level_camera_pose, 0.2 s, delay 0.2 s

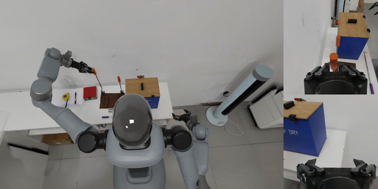R 288 1123 487, -27 60 75, 95 5 31, 102. L -384 956 755, 71 70 11, 16 -1 -99, 21. Camera 1323, 0 87 50, 100 0 0
R572781372473560575595505531102 L404739439571570511516499401021

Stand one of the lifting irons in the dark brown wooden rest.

L404743439571570511515500401000
